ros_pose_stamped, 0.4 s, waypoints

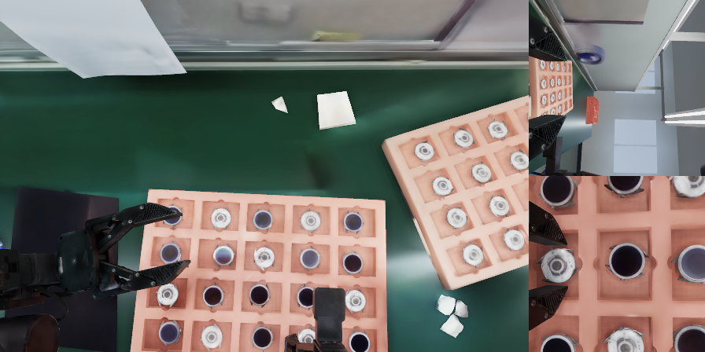R 30 -96 26, 5 0 -100, -8 -100 0, 48. L 218 111 285, 21 -97 10, -98 -21 0, 63. Camera 179 5 785, 24 -2 -97, -2 -100 2
right_pose: {position: {x: 0.0299, y: -0.0956, z: 0.0259}, orientation: {x: -0.999, y: 0.039, z: -0.025, w: 0.001}}
right_gripper: {position: 0.0476}
left_pose: {position: {x: 0.2182, y: 0.1112, z: 0.2848}, orientation: {x: 0.521, y: -0.421, z: 0.578, w: 0.466}}
left_gripper: {position: 0.0633}

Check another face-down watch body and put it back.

right_pose: {position: {x: 0.0315, y: -0.0943, z: 0.0459}, orientation: {x: -0.999, y: 0.039, z: -0.024, w: -0.001}}
right_gripper: {position: 0.0467}
left_pose: {position: {x: 0.2182, y: 0.1113, z: 0.2847}, orientation: {x: 0.521, y: -0.421, z: 0.578, w: 0.466}}
left_gripper: {position: 0.0627}
